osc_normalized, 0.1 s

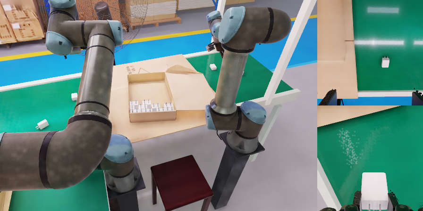R 423 -446 174, -24 -34 -91, 95 -26 -16, 34. L 373 377 417, 47 2 -88, -1 100 2, 88. Camera -547 330 906, 70 -24 -67, -32 -95 1

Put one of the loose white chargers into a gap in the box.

[-0.001, 0.000, 0.029, 0.000, 0.000, 0.000, 1.00, 0.000, 0.000, 0.000, 0.000, 0.000, 0.000, -1.00]
